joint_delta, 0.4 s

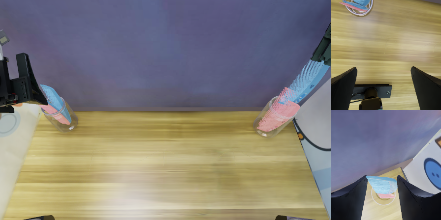R joints -7 81 96 -44 14 8, 387 -392 360, 81 -34 -48, -39 -92 -1, 45. L joints 11 82 104 -84 11 -2, 275 326 309, 49 -10 -86, 13 -97 18, 83. Camera 1 3 717, 53 0 -85, 0 -100 0

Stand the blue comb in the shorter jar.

R525584737331480575489 L465432390590581303495
